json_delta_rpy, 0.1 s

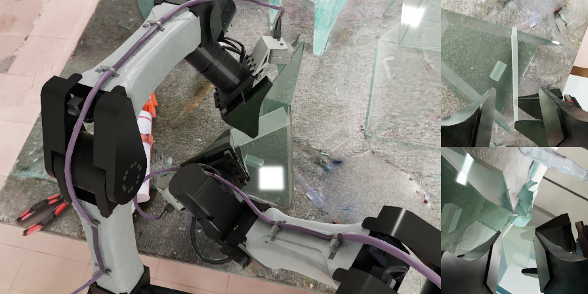R 306 108 120, 85 31 -42, 28 40 87, 40. L 344 71 149, -10 -67 -74, -86 -32 40, 53. Camera 0 3 709, 44 18 -88, 20 -97 -10

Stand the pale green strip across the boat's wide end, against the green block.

{"right": {"grip": 0.31}, "left": {"position": {"x": -0.6, "y": -1.2, "z": 0.5}, "rotation": {"roll": -0.4, "pitch": 0.2, "yaw": 0.0}, "grip": 0.56}}
